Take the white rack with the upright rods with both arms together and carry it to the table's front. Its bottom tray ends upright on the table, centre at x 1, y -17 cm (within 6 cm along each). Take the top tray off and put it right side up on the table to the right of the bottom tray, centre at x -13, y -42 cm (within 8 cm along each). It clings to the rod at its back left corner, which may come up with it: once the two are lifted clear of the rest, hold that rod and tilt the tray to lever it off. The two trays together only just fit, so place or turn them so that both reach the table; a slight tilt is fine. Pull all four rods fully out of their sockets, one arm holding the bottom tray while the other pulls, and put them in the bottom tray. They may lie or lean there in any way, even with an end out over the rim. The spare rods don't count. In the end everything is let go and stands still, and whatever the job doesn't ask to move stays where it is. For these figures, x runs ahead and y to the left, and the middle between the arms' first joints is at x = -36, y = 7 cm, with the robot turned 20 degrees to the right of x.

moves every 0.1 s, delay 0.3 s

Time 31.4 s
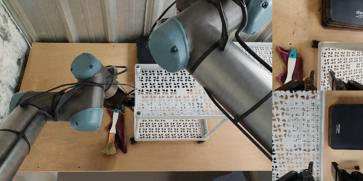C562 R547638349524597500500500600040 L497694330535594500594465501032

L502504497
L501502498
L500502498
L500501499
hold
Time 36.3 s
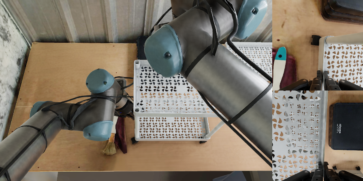C562 R546641350527596500500500600004 L503708329535594500594465500008

R499493501
R499494501
R499494501
R499495501
R499495501
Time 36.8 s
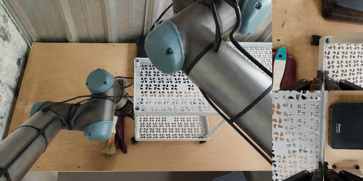C562 R546639350527596500500500600004 L503708329535594500594465500008

R499495501
R499495501
R499495501
R499495501
R500495501
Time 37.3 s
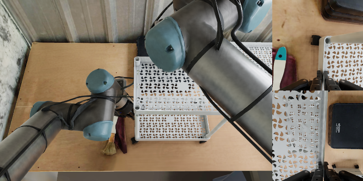C562 R546638350527596500500500600004 L503708329535594500594465500008

R500496500
R500496500
R499497501
R499497501
R499498501
